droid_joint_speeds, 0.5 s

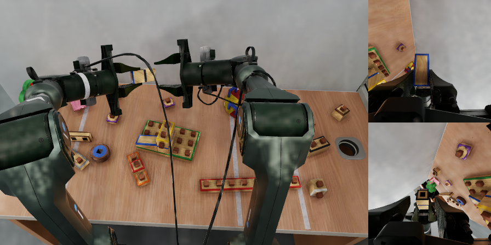R joints 1 113 -75 80 64 7, 424 60 169, 27 90 -35, -61 -12 -78, 52. L joints 21 98 -57 -82 59 -2, 410 126 172, 65 -64 -41, 61 12 78, 31. Camera -112 -31 712, 58 3 -81, 6 -100 0

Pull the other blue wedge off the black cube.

[0.08, 0.07, -0.06, 0.07, -0.05, -0.05, 0.47, 0.00, 0.00, 0.00, 0.00, 0.00, 0.00, 1.00]
